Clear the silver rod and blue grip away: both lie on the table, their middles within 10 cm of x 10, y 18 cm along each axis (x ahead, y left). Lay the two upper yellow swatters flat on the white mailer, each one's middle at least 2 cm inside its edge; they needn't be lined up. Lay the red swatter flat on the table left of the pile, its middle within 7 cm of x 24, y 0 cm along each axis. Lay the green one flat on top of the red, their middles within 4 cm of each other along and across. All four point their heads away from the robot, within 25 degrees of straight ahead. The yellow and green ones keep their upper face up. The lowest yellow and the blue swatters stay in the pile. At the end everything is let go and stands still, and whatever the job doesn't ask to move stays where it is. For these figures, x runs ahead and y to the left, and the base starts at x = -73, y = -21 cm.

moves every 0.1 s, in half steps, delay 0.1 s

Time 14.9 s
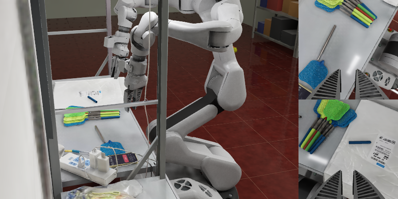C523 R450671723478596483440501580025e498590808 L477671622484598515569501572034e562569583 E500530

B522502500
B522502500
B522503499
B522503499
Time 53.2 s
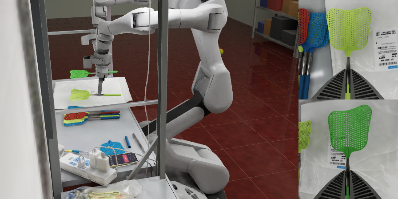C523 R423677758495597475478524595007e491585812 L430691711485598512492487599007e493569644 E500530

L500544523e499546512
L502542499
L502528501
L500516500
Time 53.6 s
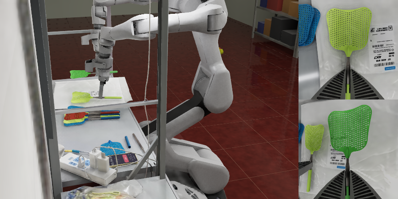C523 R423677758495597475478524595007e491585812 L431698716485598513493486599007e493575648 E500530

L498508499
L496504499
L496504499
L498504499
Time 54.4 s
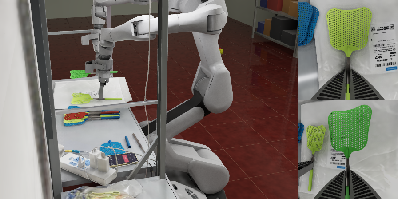C523 R423677758495597475478524595007e491585812 L431700716484598513493486599007e493576649 E500530

hold
L499500498500500500519
L499500498500500500519
L500500500500500500516
hold
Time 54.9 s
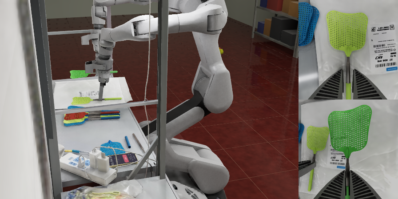C523 R423677758495597475478524595007e491585812 L430700716484598513493486599023e493576649 E500530

hold
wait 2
L501492498
L501482498
L502460492
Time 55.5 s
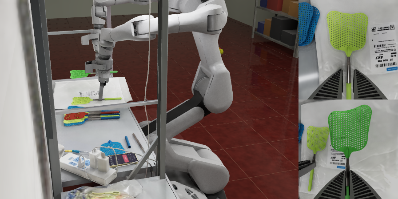C523 R423677758495597475478524595007e491585812 L430699715484598513493486599025e493575648 E500530

L505444489
L502454442498498499500
L502470399497496497500
L501484375495494496500
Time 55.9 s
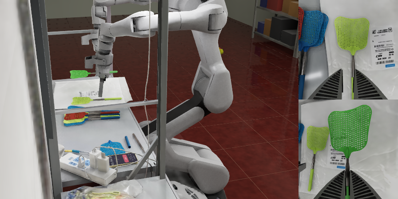C523 R423677758495597475478524595007e491585812 L431691708485598512493487599025e493570640 E500530

L501492373495494496500
L501496375497494497500
L501496375496496499500
L500498400496496499500
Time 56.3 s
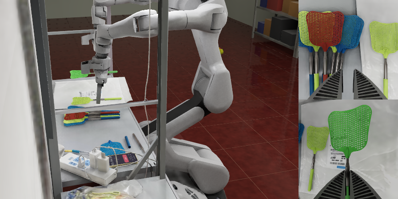C523 R423677758495597475478524595007e491585812 L432691683487599508489491599025e496567625 E500530

L499500425
L497510462
L498520487e497498512
L500516500e496496515
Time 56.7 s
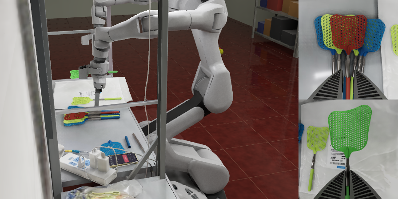C523 R423677758495597475478524595007e491585812 L432691670487599506488492599025e498566618 E500530

L494496505
L496494505
L496494505
L496494505
L498496506
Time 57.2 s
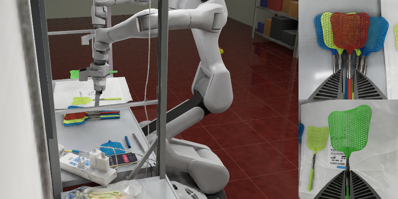C523 R423677758495597475478524595007e491585812 L432694669487599506488492599025e498565619 E500530

L499496504
hold
hold
hold
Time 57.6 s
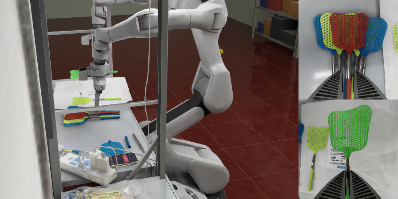C523 R423677758495597475478524595007e491585812 L432694670487599506488492599025e498565620 E500530

hold
L499504502498500499491
L499508502498500499491
L500512500500500500495
L501514498
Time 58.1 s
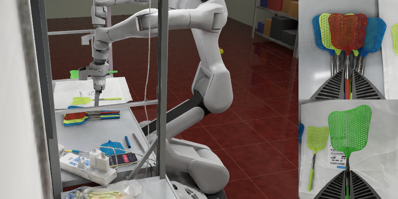C523 R423677758495597475478524595007e491585812 L431694671487599506488492599016e497565621 E500530

L500510494e497498510
L498510493e497498512
L496506499
L498510499
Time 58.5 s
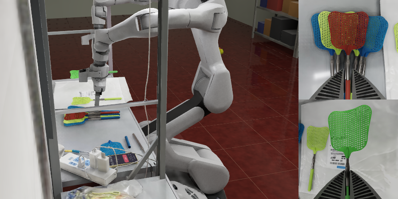C523 R423677758495597475478524595007e491585812 L431696671487599507488492599016e497565621 E500530

L501510496
L499512496
L499512496
L500512494
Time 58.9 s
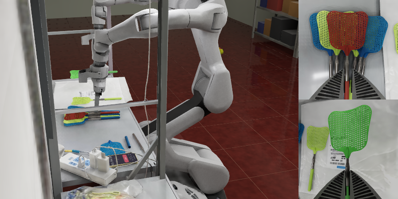C523 R423677758495597475478524595007e491585812 L431696671487599507487491599016e497566622 E500530

L500512494
L500514494
L501512496
L499512496
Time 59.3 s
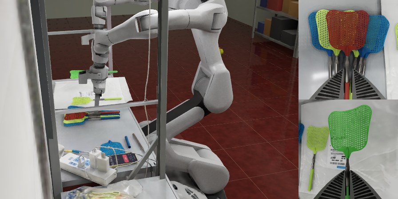C523 R423677758495597475478524595007e491585812 L431698671487599507487491599016e496567622 E500530

L497514495
L500512494
L502508494
L502506494
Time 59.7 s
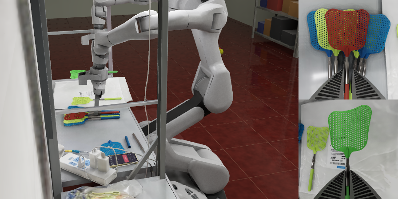C523 R423677758495597475478524595007e491585812 L431699671487599507487491599016e496568623 E500530

L502506494
L502504494
L502504494
L501504496
L501502498
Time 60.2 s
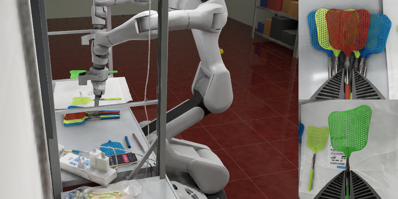C523 R423677758495597475478524595007e491585812 L431700671487599507488492599016e496568623 E500530

hold
hold
hold
L501500498498500499484
L501500498498500499484
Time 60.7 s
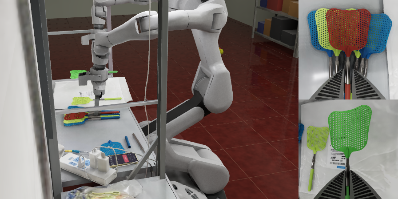C523 R423677758495597475478524595007e491585812 L431700671487599507488492599016e496568623 E500530

L500500500501500498493
L500500500501500498493
L501500502500500500493
L503494503
